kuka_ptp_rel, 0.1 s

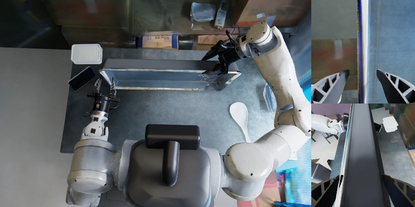R joints -33 -38 35 -77 26 22 85, 428 -159 363, -14 71 -69, 98 0 -20, 66. L joints 107 -73 -89 -74 -18 -40 -12, 425 269 199, 98 -15 10, -15 -99 -3, 48. Camera -45 41 1361, 30 0 -96, 3 -100 1

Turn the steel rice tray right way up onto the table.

R: GRIP(26.5)
L: PTP_REL {A1 -0.47, A2 -0.01, A3 0.06, A4 0.22, A5 0.00, A6 0.19, A7 0.00}
L: GRIP(47.9)
